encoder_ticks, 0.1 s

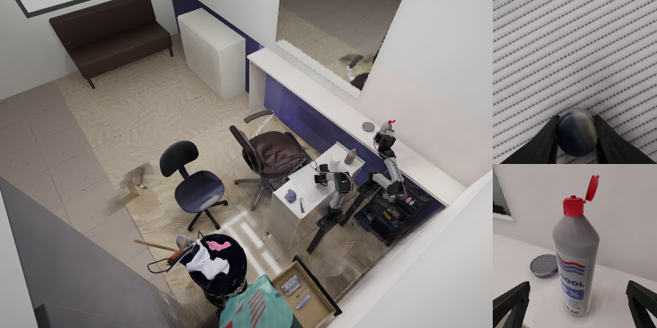R joints -31 33 41 -19 33 6, 161 -434 613, 43 -89 -15, -90 -43 -1, 88. L joints -31 95 38 -7 0 0, 288 59 291, 39 -24 -89, -52 -86 0, 30. Camera -263 1209 2139, 45 -35 -82, -61 -79 0
1693,2423,2517,1833,2420,2116,88,1700,3125,2479,1973,2052,2052,30

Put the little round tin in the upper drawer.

1693,2423,2517,1833,2420,2116,89,1772,3018,2548,1778,2053,2066,0
